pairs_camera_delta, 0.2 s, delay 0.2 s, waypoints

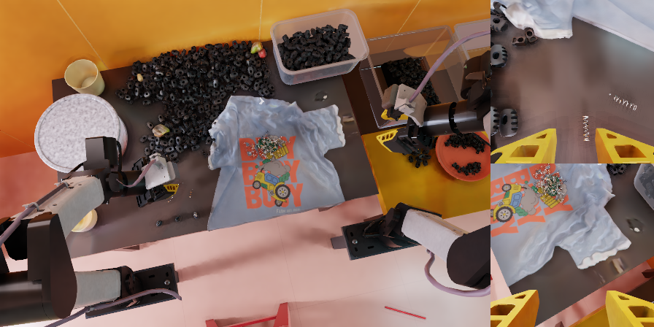R 292 -76 695, -60 3 80, 30 -91 27, 46. L -181 41 827, 67 -3 74, 31 92 -25, 26. Camera 834, 0 -27 -96

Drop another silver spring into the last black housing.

R: position x=-1 y=+0 z=+0 rotation rx=+0.0 ry=-0.1 rz=+0.0 grip=+1 | L: position x=+0 y=+9 z=+4 rotation rx=-1.8 ry=-0.8 rz=-0.3 grip=+1
